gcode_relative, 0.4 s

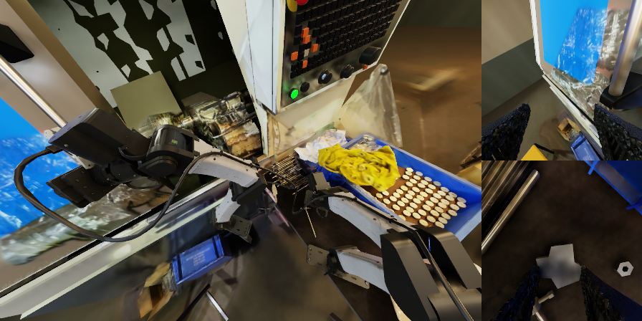R 230 -138 22, 31 -2 -95, -4 -100 1, 49. L -93 424 531, -38 91 -19, 88 29 -37, 76. Camera -81 -3 733, 50 36 -79, 36 -91 -18

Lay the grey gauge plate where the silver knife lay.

T1 G91 G1 X-43.2 Y-67.5 Z13.4 A0.2 B-0.4 C12.8 S43.6
T2 G91 G1 X0.0 Y0.0 Z0.0 A0.0 B0.0 C0.0 S76.1
